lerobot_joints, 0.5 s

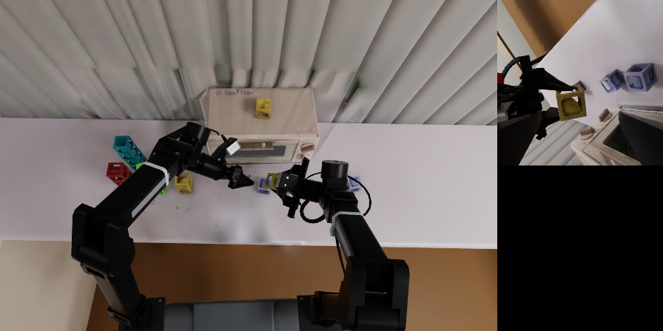R joints -5 89 46 -11 -52 -68, 348 -137 183, 41 74 -53, -91 30 -29, 44. L joints -24 111 86 -44 50 4, 345 -37 217, -11 -80 -59, 51 46 -73, 84. Camera 56 -47 960, 41 -1 -91, -1 -100 0
{"right_j1.pos": -5.0, "right_j2.pos": 88.8, "right_j3.pos": 45.8, "right_j4.pos": -11.3, "right_j5.pos": -51.6, "right_j6.pos": -68.3, "right_grip.pos": 53, "left_j1.pos": -24.5, "left_j2.pos": 111.4, "left_j3.pos": 85.8, "left_j4.pos": -44.4, "left_j5.pos": 50.1, "left_j6.pos": 4.1, "left_grip.pos": 100}

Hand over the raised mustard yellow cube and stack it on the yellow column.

{"right_j1.pos": -2.3, "right_j2.pos": 88.2, "right_j3.pos": 44.3, "right_j4.pos": -7.3, "right_j5.pos": -53.3, "right_j6.pos": -67.3, "right_grip.pos": 30, "left_j1.pos": -25.1, "left_j2.pos": 109.6, "left_j3.pos": 79.3, "left_j4.pos": -31.4, "left_j5.pos": 53.4, "left_j6.pos": -6.8, "left_grip.pos": 100}
